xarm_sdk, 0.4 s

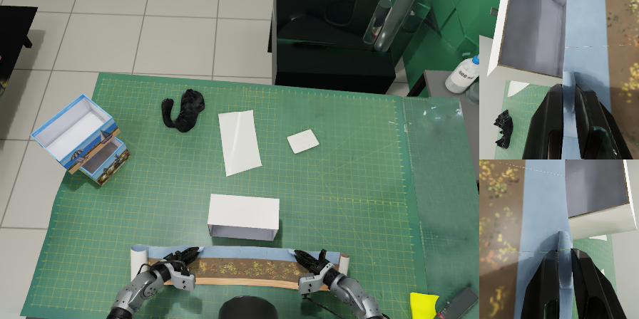R 280 -131 96, 56 72 -40, 57 1 82, 9. L 263 164 97, 64 -66 -40, -56 -4 -82, 9. Camera 52 38 1151, 44 2 -90, 8 -100 2
right.set_servo_cartesian([280.3, -130.5, 96.1, 115.7, -23.8, 131.2])
right.set_gripper_position(92)
left.set_servo_cartesian([263.2, 163.7, 96.8, -116.0, -23.6, -124.9])
left.set_gripper_position(92)

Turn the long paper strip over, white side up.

right.set_servo_cartesian([279.0, -132.2, 119.7, 100.0, -10.4, 135.5])
right.set_gripper_position(0)
left.set_servo_cartesian([265.3, 163.5, 120.3, -100.4, -10.1, -130.1])
left.set_gripper_position(0)
